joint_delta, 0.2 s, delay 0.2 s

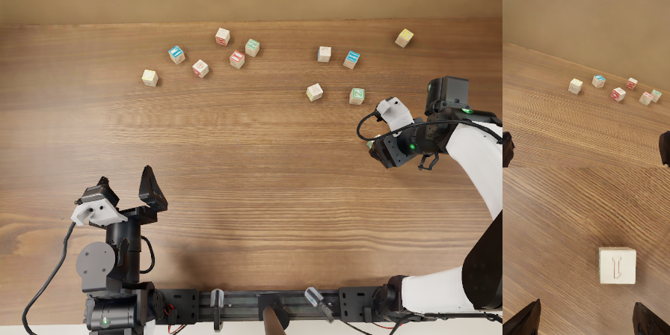R joints -11 97 61 -42 -13 -40, 339 -271 79, 26 19 -95, 52 -86 -3, 59. L joints 5 1 1 -6 -1 -15, 242 274 184, 99 11 -9, 13 -95 27, 90. Camera 65 30 786, 31 1 -95, -1 -100 -1

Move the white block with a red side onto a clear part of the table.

R500503517500503490499
